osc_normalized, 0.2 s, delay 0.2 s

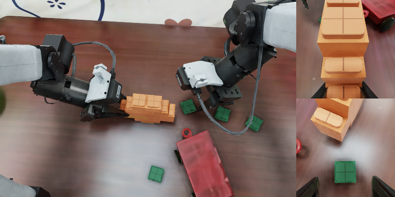R 274 -80 57, -22 51 -83, 93 38 -1, 58. L 242 87 55, -6 -84 -54, -100 5 2, 29. Camera 54 4 566, 39 5 -92, 6 -100 -3

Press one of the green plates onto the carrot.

[-0.019, 0.015, -0.056, 0.000, 0.011, -0.002, -0.19, 0.000, 0.000, 0.000, 0.000, 0.000, 0.000, 1.00]
